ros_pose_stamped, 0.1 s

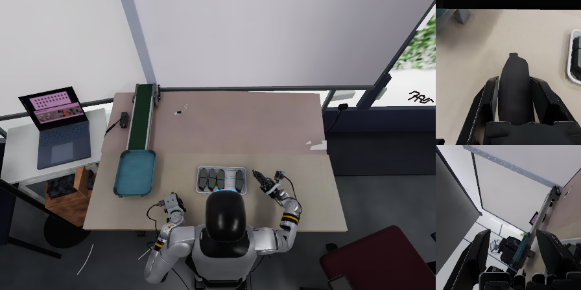R 309 -136 164, 62 69 37, 50 2 -86, 55. L 214 214 58, 78 23 -58, 33 -94 6, 37. Camera -193 7 1189, 53 1 -85, 2 -100 -1
right_pose: {position: {x: 0.3090, y: -0.1358, z: 0.1640}, orientation: {x: -0.551, y: 0.100, z: -0.435, w: 0.705}}
right_gripper: {position: 0.0552}
left_pose: {position: {x: 0.2137, y: 0.2142, z: 0.0582}, orientation: {x: -0.873, y: -0.162, z: -0.457, w: 0.048}}
left_gripper: {position: 0.0373}

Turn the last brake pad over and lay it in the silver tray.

right_pose: {position: {x: 0.3091, y: -0.1360, z: 0.1641}, orientation: {x: -0.551, y: 0.100, z: -0.435, w: 0.705}}
right_gripper: {position: 0.0558}
left_pose: {position: {x: 0.2255, y: 0.1988, z: 0.0748}, orientation: {x: -0.861, y: -0.168, z: -0.479, w: -0.024}}
left_gripper: {position: 0.0237}
